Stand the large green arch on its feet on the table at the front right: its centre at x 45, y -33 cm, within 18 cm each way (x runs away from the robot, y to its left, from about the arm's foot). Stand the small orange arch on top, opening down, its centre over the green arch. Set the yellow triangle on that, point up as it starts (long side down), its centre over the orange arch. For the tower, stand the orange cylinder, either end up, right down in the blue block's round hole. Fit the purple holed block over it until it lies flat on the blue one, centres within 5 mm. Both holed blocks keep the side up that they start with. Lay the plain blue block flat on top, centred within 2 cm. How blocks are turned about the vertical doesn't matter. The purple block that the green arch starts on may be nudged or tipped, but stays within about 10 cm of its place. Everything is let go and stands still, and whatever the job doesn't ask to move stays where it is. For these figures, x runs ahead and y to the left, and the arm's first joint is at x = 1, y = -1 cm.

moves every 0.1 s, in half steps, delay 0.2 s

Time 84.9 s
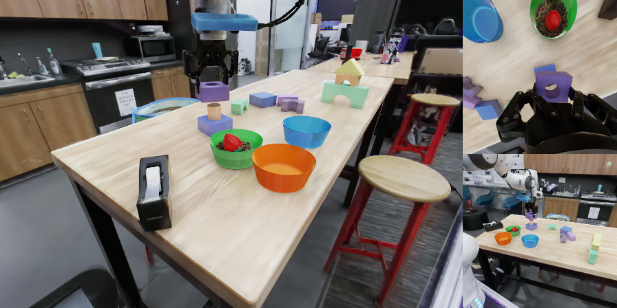C530 R487541403498600497407497464074e570440324

R506510501505504496490
R506510501505504496490
R506510501504504493490
R504508500503504495490
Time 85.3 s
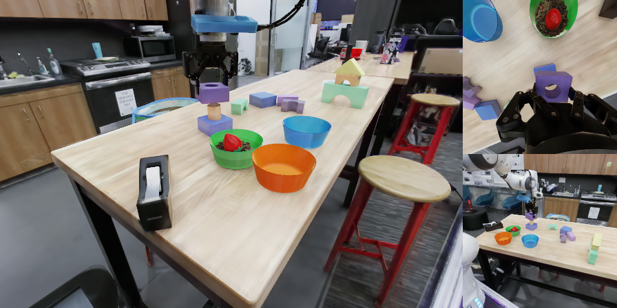C530 R487542404498600497407497464074e569440324

R503506499
hold
hold
R503500504
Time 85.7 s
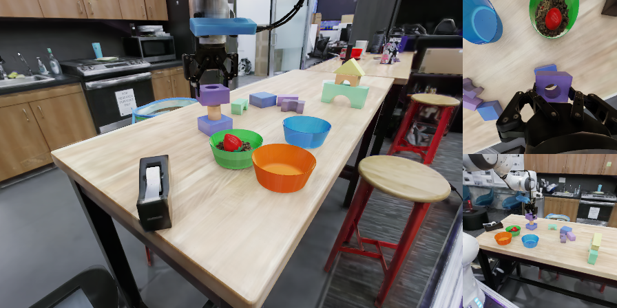C530 R487543403500600498406499465074e569440324

R503500504
R501500503
hold
hold
